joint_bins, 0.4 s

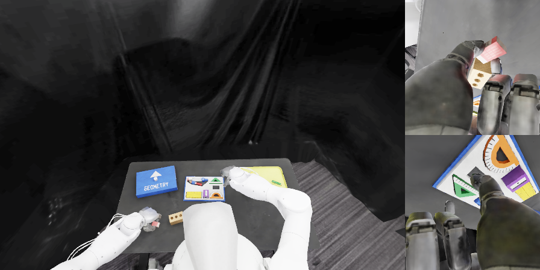R joints 81 -33 -13 74 -86 12 -24, 557 -124 83, 0 6 -100, -100 4 1, 46, tips -49 -69 201, -47 -124 200, -22 -77 99, -3 -78 93, 16 -85 82. L joints 108 -88 -50 114 -119 5 4, 326 301 78, -2 0 -100, 95 -31 -2, 20, tips -47 77 196, -47 106 195, -28 75 100, -8 77 94, 9 86 86. Camera -46 25 1231, 66 -2 -75, -7 -100 -3

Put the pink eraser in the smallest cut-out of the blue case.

132 103 126 152 125 126 136 129 128 128 128 128 128 128 128 128 128 128 128 128 128 128 128 115 203 145 125 189 130 66 0 128 128 128 128 128 128 128 128 128 128 128 128 128 128 128
